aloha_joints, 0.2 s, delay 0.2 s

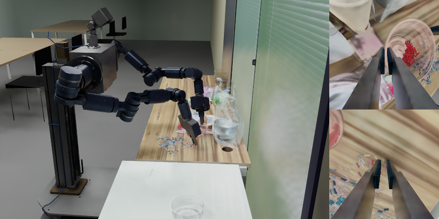R joints 162 -118 13 19 58 -64 -162, 560 -45 29, 27 16 -95, 51 -86 0, 11. L joints -142 -101 119 -45 -35 77 2, 599 164 65, 13 -43 -89, -50 -81 32, 5. Camera 573 -1774 854, -10 93 -34, 99 11 0
[-2.483, -1.760, 2.076, -0.790, -0.617, 1.346, 0.028, 0.06, 2.820, -2.060, 0.233, 0.325, 1.018, -1.115, -2.822, 0.12]

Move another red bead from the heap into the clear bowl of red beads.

[-2.483, -1.760, 2.076, -0.790, -0.617, 1.346, 0.028, 0.01, 2.817, -2.057, 0.232, 0.327, 1.016, -1.116, -2.821, 0.12]
